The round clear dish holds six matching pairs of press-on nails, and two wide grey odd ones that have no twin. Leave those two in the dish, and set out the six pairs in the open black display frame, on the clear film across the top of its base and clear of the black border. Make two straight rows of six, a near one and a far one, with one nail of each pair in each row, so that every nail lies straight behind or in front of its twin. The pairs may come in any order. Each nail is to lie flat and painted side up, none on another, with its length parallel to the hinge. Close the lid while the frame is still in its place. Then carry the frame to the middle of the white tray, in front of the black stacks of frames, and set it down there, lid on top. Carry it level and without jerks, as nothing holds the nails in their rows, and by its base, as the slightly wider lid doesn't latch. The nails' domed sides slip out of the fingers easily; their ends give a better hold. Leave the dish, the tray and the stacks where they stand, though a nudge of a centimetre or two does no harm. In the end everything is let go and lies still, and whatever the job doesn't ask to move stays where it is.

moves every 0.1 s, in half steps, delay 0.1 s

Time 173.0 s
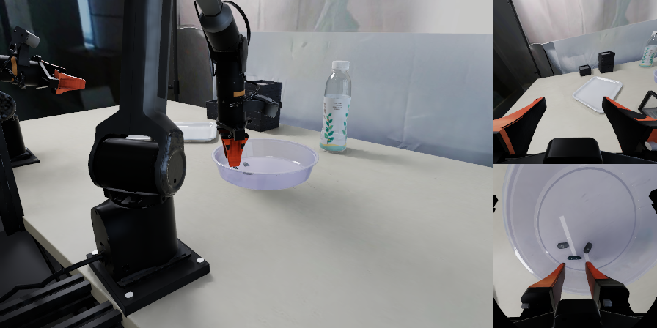C522 R496568426500600502521502402040 L392531477565520574572516432100

hold
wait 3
R501510504
R503522507
R504526509
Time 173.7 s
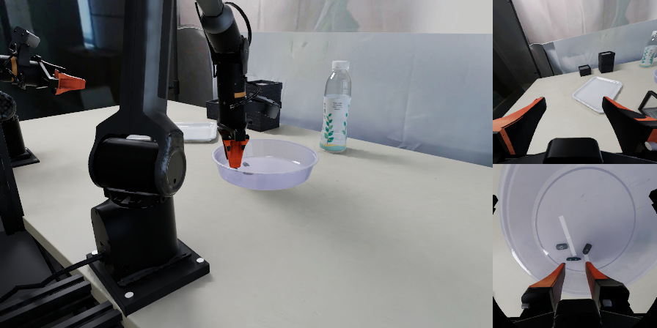C522 R496569426500600501520501402040 L392531477565520574572516432100

R502522510
R501516508
R500512506
R501510502
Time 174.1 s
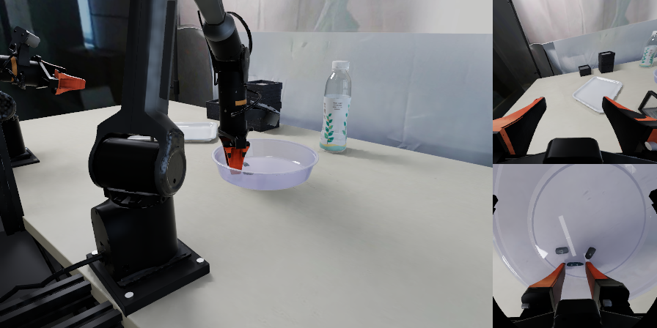C522 R496573427500600501520501402040 L392531477565520574572516432100

R501510502
R499506503
R499506503
R499506503
R501506502
R501506502
R499506503
R501506502
R501506502
R501504502500500500485
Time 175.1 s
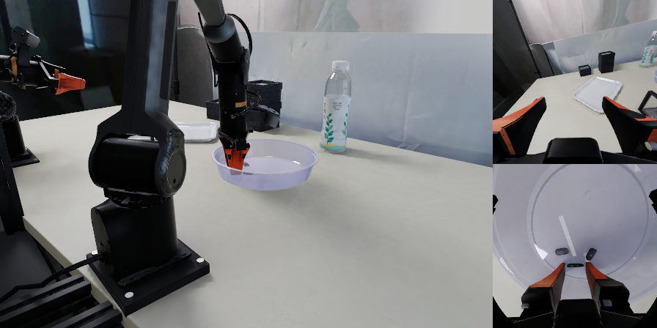C522 R496573427500600501520501402040 L392531477565520574572516432100

R501504502500500500485
R499506503500500500492
R497506503
R497506503
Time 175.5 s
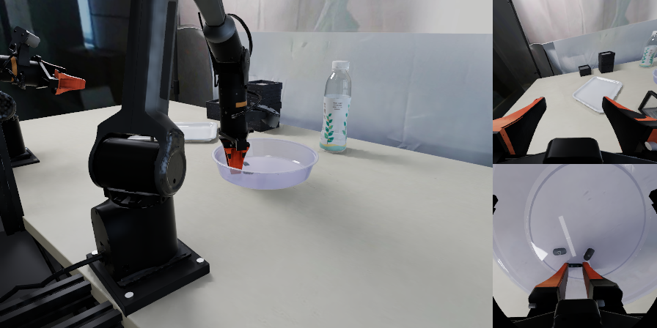C522 R497573427500600501521501402029 L392531477565520574572516432100

R497504503
R496492501
R494478502
R493464503503484501500
R493450503504466499500
R489430504507442497500
R482420503507426497500
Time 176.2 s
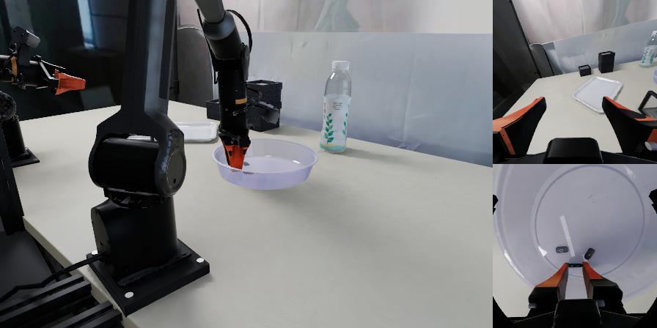C522 R497569428501600503533502406029 L392531477565520574572516432100

R469422503507418497500
R454428503507414497500
R439446504508414499500
R431460503506414500500
